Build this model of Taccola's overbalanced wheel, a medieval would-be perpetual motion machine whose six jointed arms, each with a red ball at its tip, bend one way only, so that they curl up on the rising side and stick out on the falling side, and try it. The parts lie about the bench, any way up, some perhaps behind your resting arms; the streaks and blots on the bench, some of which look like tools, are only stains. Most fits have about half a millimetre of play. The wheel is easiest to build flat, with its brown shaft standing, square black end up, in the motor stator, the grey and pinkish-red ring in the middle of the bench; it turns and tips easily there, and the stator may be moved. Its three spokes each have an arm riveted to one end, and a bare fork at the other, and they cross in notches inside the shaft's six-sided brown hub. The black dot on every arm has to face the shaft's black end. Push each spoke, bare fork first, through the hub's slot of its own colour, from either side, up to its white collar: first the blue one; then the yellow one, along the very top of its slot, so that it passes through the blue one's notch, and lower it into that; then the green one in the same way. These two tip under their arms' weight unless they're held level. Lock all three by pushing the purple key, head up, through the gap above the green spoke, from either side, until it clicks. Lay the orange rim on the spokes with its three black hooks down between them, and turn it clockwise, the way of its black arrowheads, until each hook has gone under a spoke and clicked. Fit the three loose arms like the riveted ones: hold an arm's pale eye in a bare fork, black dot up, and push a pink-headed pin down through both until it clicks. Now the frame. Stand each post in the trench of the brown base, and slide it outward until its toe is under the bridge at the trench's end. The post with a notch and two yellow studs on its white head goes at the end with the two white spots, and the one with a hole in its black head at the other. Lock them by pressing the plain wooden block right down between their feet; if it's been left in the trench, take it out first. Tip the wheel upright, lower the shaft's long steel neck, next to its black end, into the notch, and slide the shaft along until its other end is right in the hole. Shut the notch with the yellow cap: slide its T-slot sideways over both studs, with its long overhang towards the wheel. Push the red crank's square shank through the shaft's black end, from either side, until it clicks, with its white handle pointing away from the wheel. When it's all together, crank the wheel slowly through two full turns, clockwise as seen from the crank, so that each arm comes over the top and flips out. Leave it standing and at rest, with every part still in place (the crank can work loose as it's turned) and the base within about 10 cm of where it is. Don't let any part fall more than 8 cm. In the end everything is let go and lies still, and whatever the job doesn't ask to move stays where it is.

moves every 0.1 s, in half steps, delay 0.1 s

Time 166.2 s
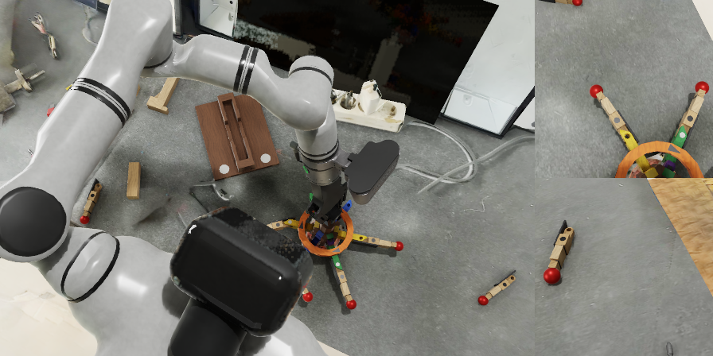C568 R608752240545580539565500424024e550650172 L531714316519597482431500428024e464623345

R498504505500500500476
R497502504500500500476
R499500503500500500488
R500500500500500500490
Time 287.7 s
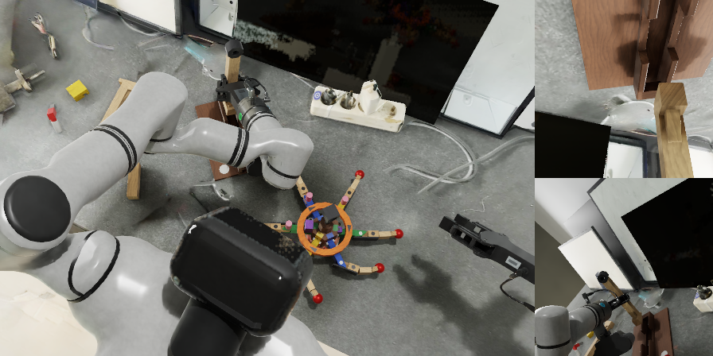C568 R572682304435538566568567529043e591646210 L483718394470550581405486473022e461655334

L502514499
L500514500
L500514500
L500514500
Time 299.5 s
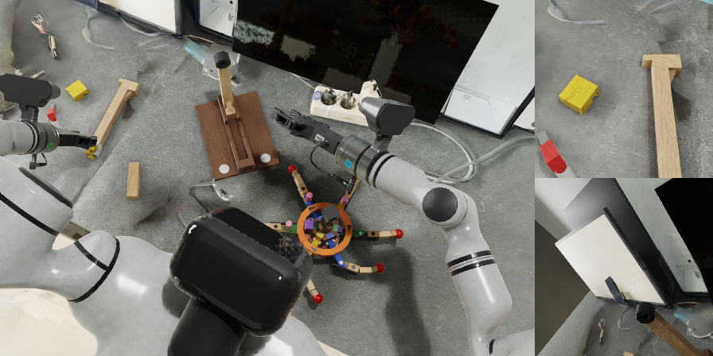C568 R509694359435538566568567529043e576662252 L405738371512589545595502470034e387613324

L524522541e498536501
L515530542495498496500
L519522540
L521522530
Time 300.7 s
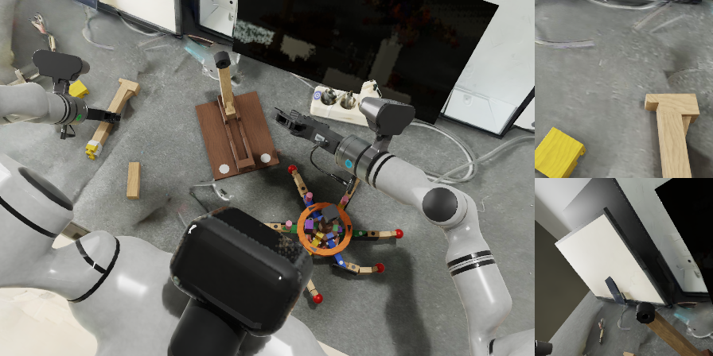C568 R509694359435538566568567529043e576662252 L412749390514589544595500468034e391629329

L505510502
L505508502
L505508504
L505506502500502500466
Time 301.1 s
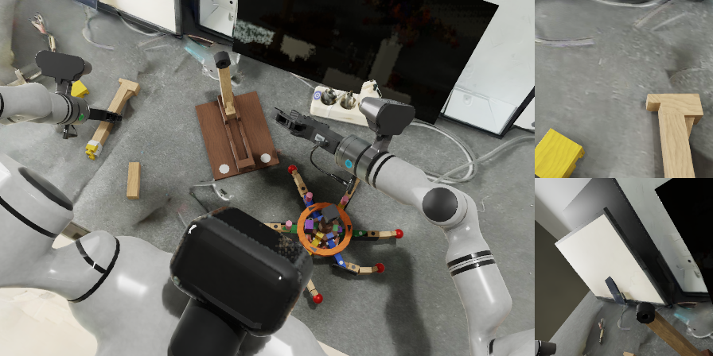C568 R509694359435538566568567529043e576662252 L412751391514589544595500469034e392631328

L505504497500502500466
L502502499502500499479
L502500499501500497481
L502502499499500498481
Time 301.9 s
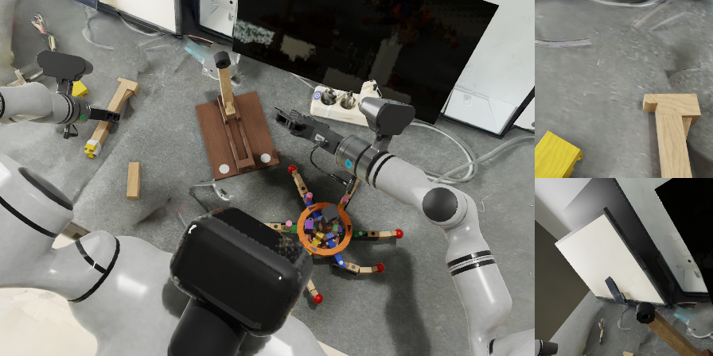C568 R509694359435538566568567529043e576662252 L413752392515589544595500468020e392632328

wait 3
L504478498501498497490
L504454498
L498454508500486487490
L499466512497476477490
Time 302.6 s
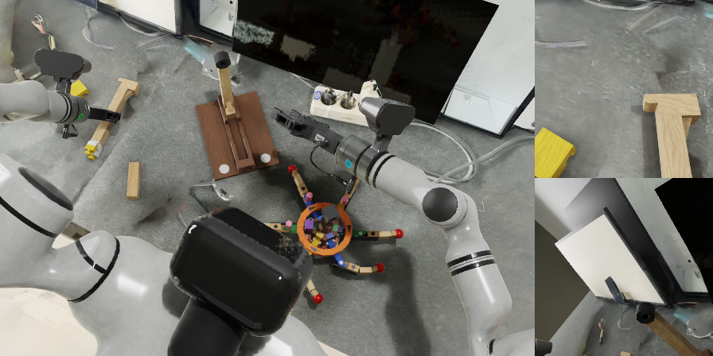C568 R509694359435538566568567529043e576662252 L415747391518588543595496470020e390628328

L500482491493472474490
L509486484490472473490
L518480488492474472490
L524478489492474472490
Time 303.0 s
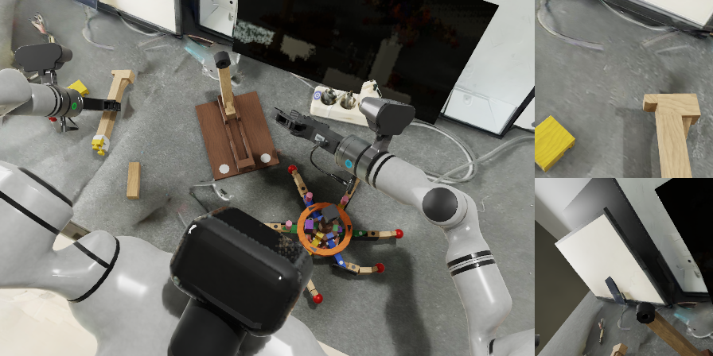C568 R509694359435538566568567529043e576662252 L417741391526586544597477489020e385628321

L529478487489474472490
L534474487489476472490
L536472487489476472490
L538474486488476473490
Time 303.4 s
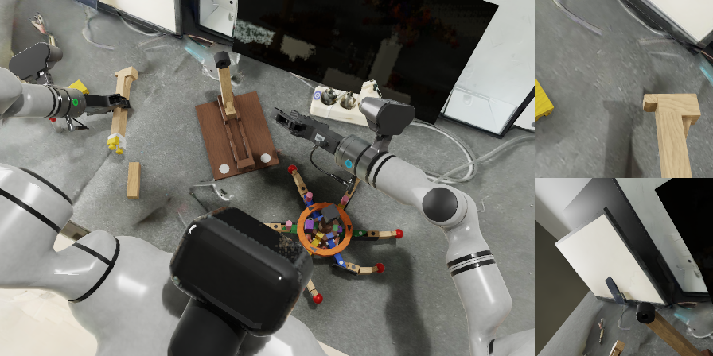C568 R509694359435538566568567529043e576662252 L424736388536583543590457509020e383628317

L543472486488476473490
L545470487488478473490
L545472487485478472490
L547474486485478472490
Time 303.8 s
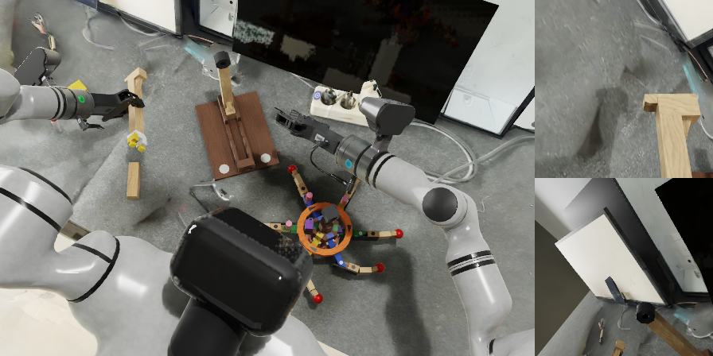C568 R509694359435538566568567529043e576662252 L434731384546579542576441528020e382626315

L552472483485480472490
L552474483483480473490e501490502
L552474483481480474490e503492505
L554472487481480474490
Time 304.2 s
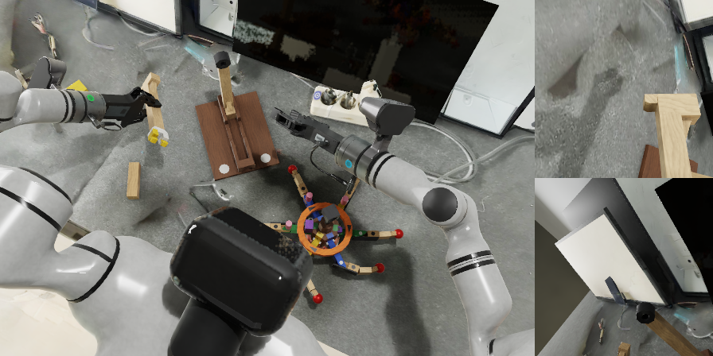C568 R509694359435538566568567529043e576662252 L445726380555573539556432547020e381626315

L554474487483482473490
L554476487480482472490
L556480481479482473490
L559478482479482473490
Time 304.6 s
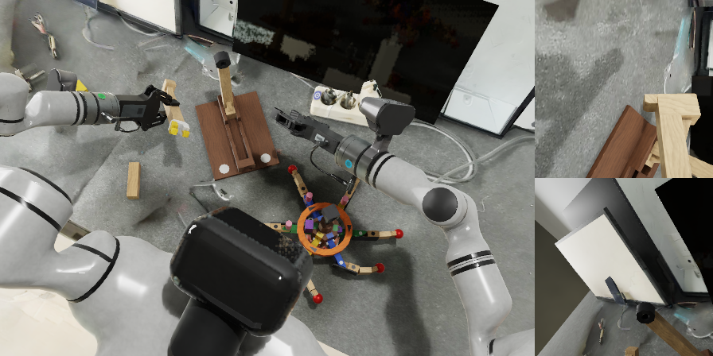C568 R509694359435538566568567529043e576662252 L457721377564567537535431564020e381626315

L555480484479484473490
L554482487477484474490
L553482485476484472490
L553484485477486474490
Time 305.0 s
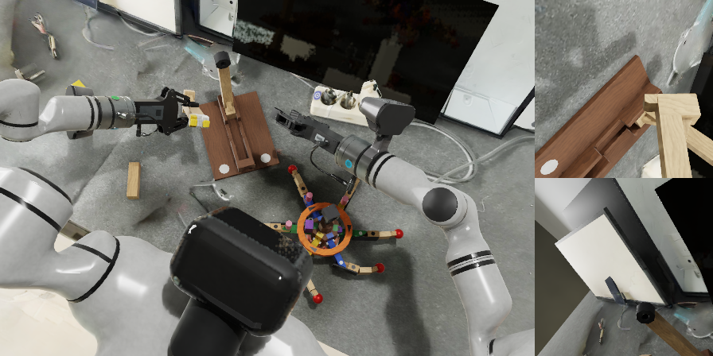C568 R509694359435538566568567529043e576662252 L468717373572560535513439578020e382629315

L547488486475486475490e509514513
L547488486472488474490e510514515
L541490492472486474490
L538494491476488477490
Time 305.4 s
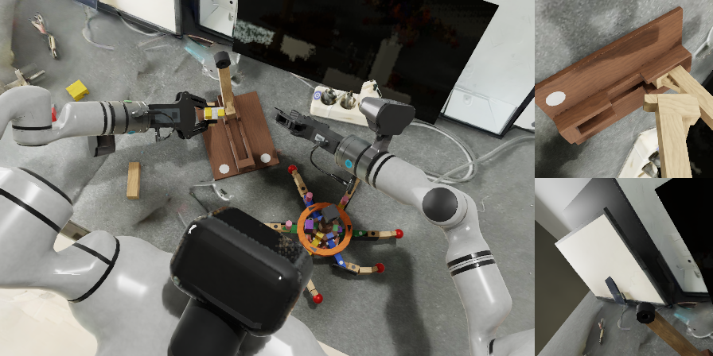C568 R509694359435538566568567529043e576662252 L477715370579553532494455589020e384633317

L536498490472488477490
L532498492472490477490
L527500495472490477490
L522504495472490477490
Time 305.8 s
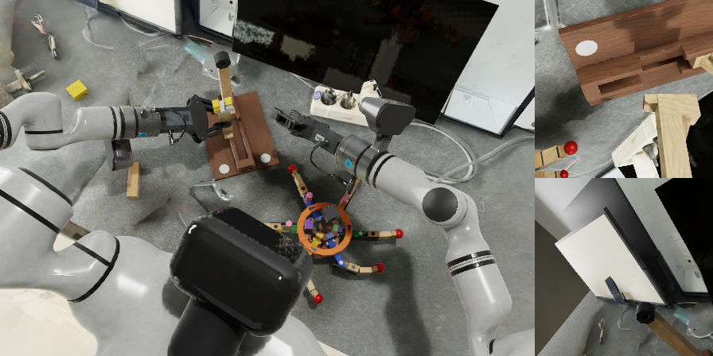C568 R509694359435538566568567529043e576662252 L484714368585545528481476595020e386638319

L515508499472490477490
L511512499471492479490e524522519
L507516501484496488490e520518516
L506514503
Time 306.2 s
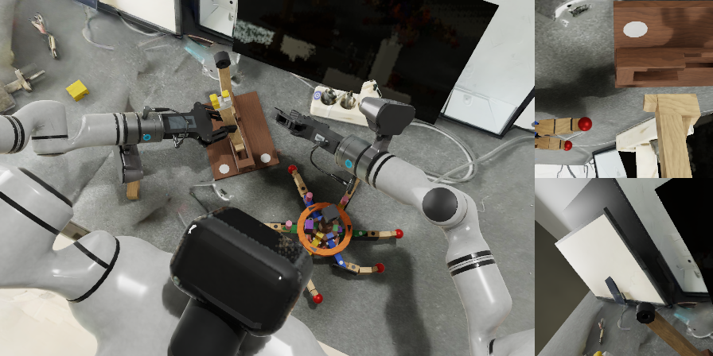C568 R509694359435538566568567529043e576662252 L486717367589538526473499596020e390642321

L505514502
L503514501
L503512501
L500514500
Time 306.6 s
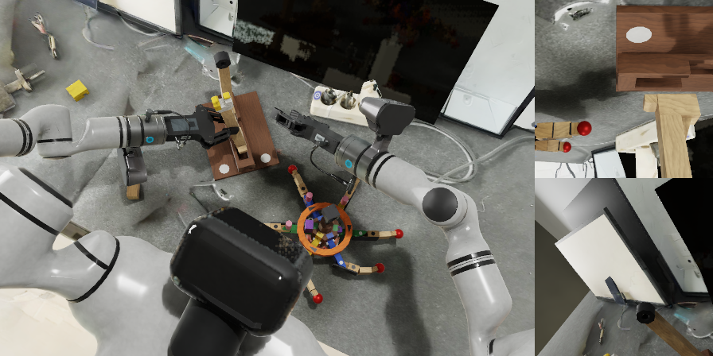C568 R509694359435538566568567529043e576662252 L487720367589537526472501596020e392645322

L502514499
L501508502
hold
hold
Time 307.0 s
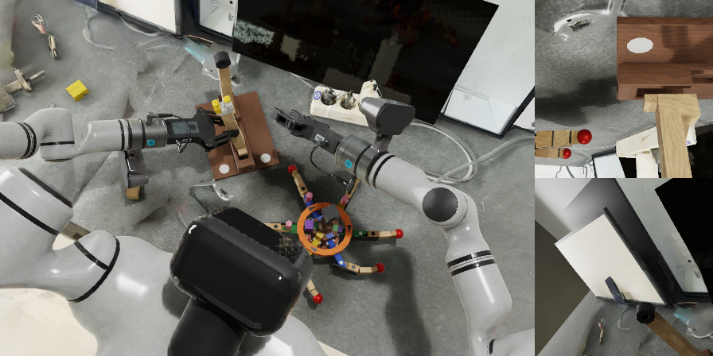C568 R509694359435538566568567529043e576662252 L487723367589537526472501596020e393647322

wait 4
L500506500
L499512498
L501512497498502501490
L501506497
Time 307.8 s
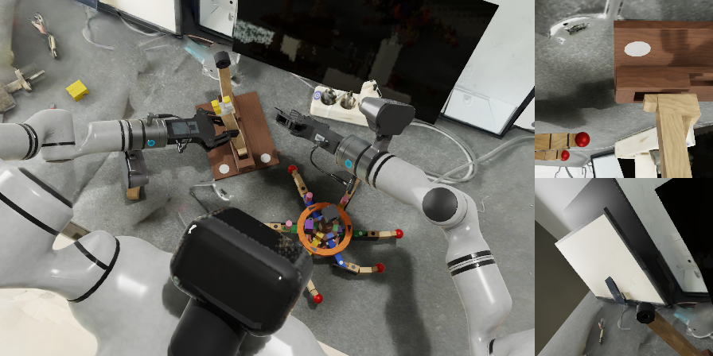C568 R509694359435538566568567529043e576662252 L486724367589537526472501596020e393648322

L499502498499500503490
L502506499497500511490
L506506503496500514490
L504504507498500510490
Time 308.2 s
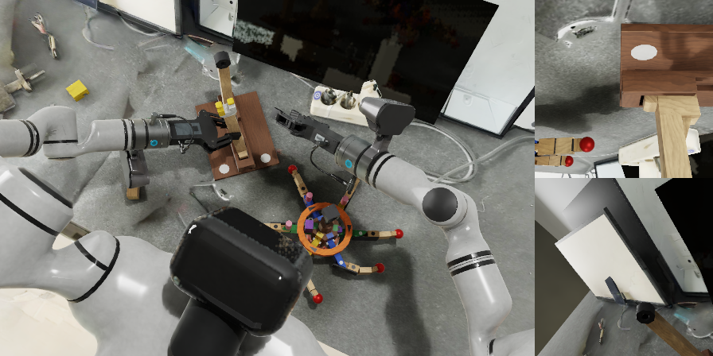C568 R509694359435538566568567529043e576662252 L488725367588541524473501596020e394646323

L505506504498500510490
L506508503496500514490
L504506503498500510490
L500508504
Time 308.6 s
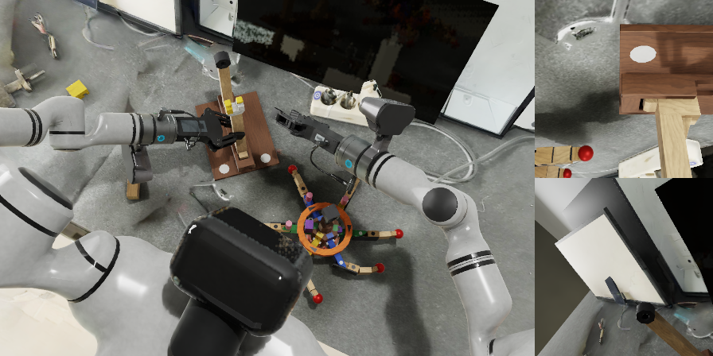C568 R509694359435538566568567529043e576662252 L489726367585548523473501596020e394643326

L499514503
L500512500
L502512495
L502514495499500503490
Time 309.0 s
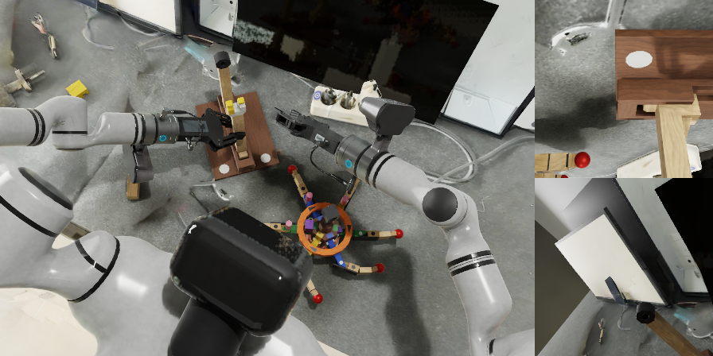C568 R509694359435538566568567529043e576662252 L489728368584549523473500596020e395644326

L502514495
L502510492
L502508487
L502504490
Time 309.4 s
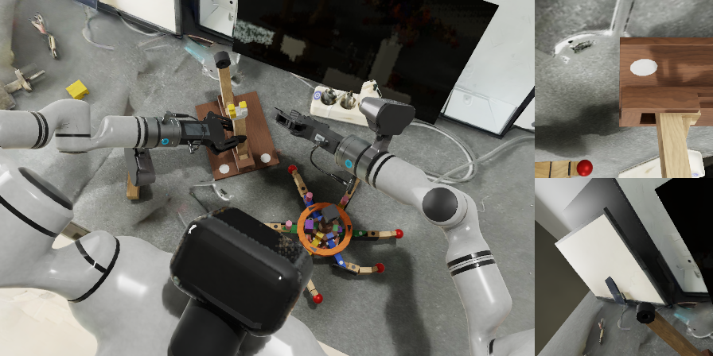C568 R509694359435538566568567529043e576662252 L490730367584550523473500596020e395645326

L501502488
L502502487
L501502488
L501502488
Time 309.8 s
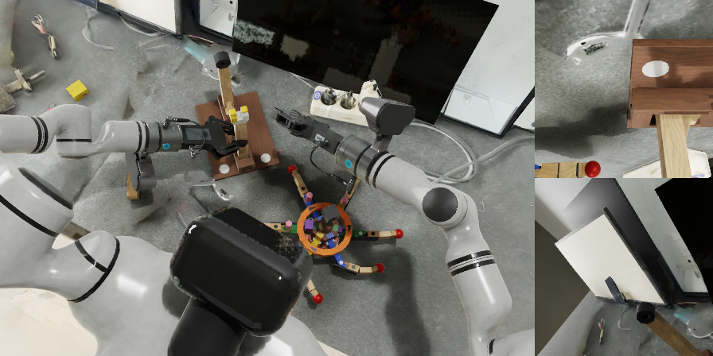C568 R509694359435538566568567529043e576662252 L490730364584550523473501596020e395646325

L501502486
L501502486
L501502493
L501502493
